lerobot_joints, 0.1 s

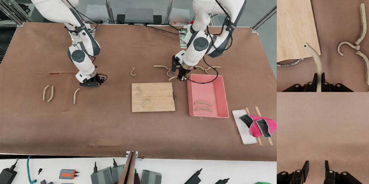R joints 24 19 2 -133 -5 153 30, 476 -294 50, 4 -1 -100, -1 -100 1, 35. L joints -8 4 -16 -140 6 142 68, 446 328 124, 0 2 -100, -99 14 1, 11. Camera 839 27 932, -32 0 -95, -1 100 0
{"right_j1.pos": 23.9, "right_j2.pos": 18.6, "right_j3.pos": 1.8, "right_j4.pos": -132.7, "right_j5.pos": -5.2, "right_j6.pos": 153.2, "right_j7.pos": 30.5, "right_grip.pos": 40, "left_j1.pos": -7.8, "left_j2.pos": 4.0, "left_j3.pos": -16.1, "left_j4.pos": -139.8, "left_j5.pos": 5.6, "left_j6.pos": 142.5, "left_j7.pos": 68.4, "left_grip.pos": 12}

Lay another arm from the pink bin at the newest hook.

{"right_j1.pos": 19.1, "right_j2.pos": 16.7, "right_j3.pos": 1.7, "right_j4.pos": -134.1, "right_j5.pos": -4.0, "right_j6.pos": 153.6, "right_j7.pos": 22.5, "right_grip.pos": 40, "left_j1.pos": -10.6, "left_j2.pos": 3.0, "left_j3.pos": -18.7, "left_j4.pos": -142.2, "left_j5.pos": 3.9, "left_j6.pos": 144.2, "left_j7.pos": 62.9, "left_grip.pos": 1}
